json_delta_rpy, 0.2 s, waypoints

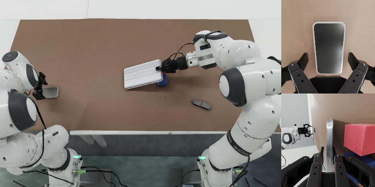R 472 -110 90, -6 93 -36, 3 -36 -93, 20. L 362 543 26, 0 0 -100, 100 7 0, 88. Camera -154 -19 1092, 43 1 -90, 0 -100 -1

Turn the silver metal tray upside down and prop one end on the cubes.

{"right": {"position": {"x": -1.7, "y": 3.5, "z": 5.2}, "rotation": {"roll": -9.5, "pitch": -0.4, "yaw": 0.1}, "grip": 0.30}, "left": {"position": {"x": 0.9, "y": 0.0, "z": -14.3}, "rotation": {"roll": -0.1, "pitch": 0.1, "yaw": -0.1}}}
